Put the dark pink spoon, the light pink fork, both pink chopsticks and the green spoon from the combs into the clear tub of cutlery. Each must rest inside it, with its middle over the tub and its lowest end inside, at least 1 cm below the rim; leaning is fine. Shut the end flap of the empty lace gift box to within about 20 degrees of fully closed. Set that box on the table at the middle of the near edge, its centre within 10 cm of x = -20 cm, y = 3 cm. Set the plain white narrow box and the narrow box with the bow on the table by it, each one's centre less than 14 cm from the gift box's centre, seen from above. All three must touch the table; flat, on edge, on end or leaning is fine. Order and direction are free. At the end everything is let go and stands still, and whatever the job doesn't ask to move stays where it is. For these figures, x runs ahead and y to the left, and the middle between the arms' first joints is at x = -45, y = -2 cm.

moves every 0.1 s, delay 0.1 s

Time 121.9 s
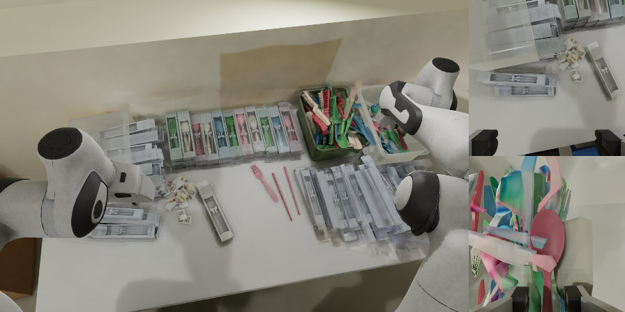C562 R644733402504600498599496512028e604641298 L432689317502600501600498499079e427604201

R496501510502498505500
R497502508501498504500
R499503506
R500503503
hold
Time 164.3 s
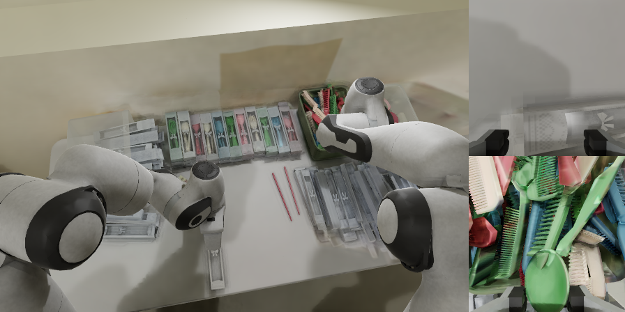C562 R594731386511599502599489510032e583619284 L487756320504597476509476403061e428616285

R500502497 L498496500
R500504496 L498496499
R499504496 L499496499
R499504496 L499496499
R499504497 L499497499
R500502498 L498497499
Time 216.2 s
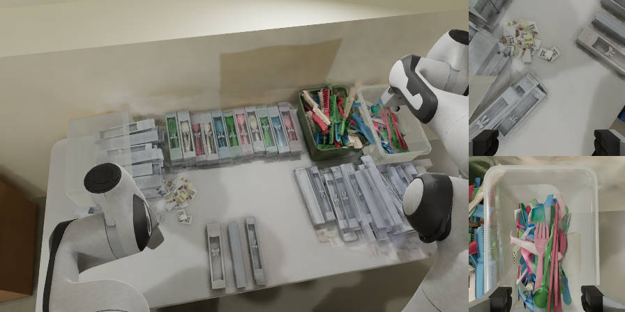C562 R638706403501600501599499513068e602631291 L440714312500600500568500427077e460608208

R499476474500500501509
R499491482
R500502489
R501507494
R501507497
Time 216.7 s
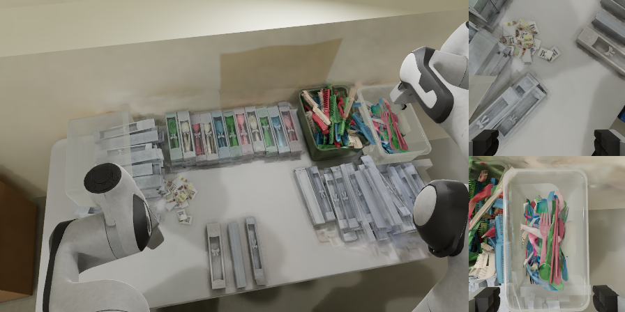C562 R638698397500600500599500513075e600623285 L440714312500600500568500427077e460608208

R501505498
R501503500
hold
hold
hold
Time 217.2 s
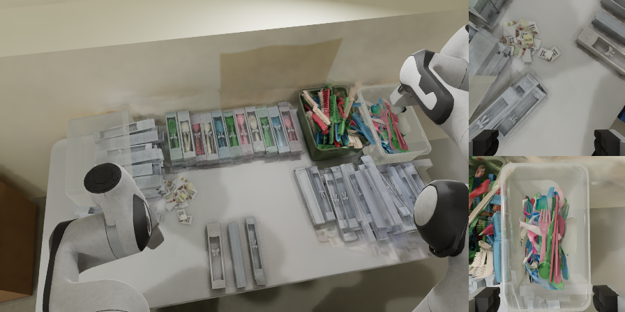C562 R638700396500600500599500513075e600623285 L440714312500600500568500427077e460608208

hold
hold
hold
hold
hold
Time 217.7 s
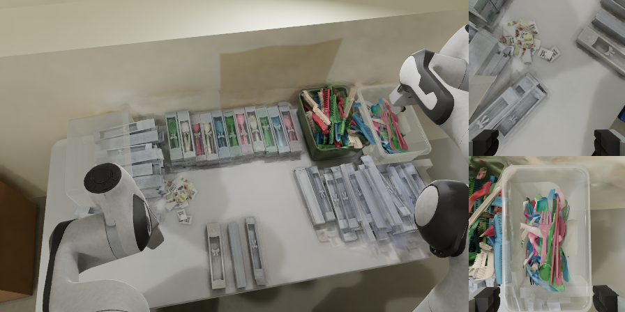C562 R638700397500600501599500513075e601623285 L440714312500600500568500427077e460608208

hold
hold
hold
hold
hold
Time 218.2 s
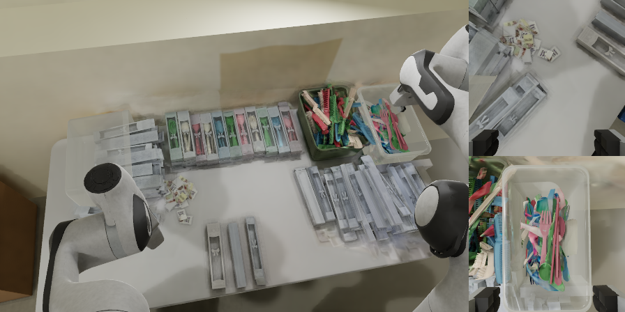C562 R638700396500600501599500513075e601623285 L440714312500600500568500427077e460608208

hold
hold
hold
hold
hold
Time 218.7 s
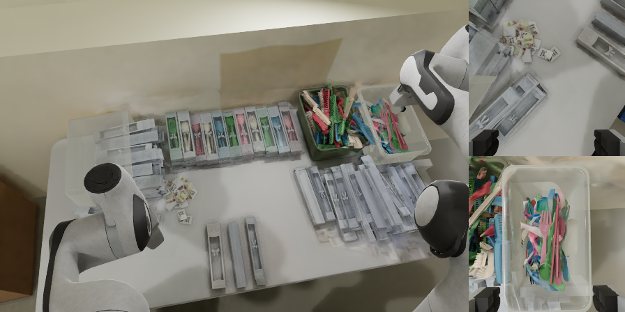C562 R638700396500600501599500513075e601623285 L440714312500600500568500427077e460608208

done
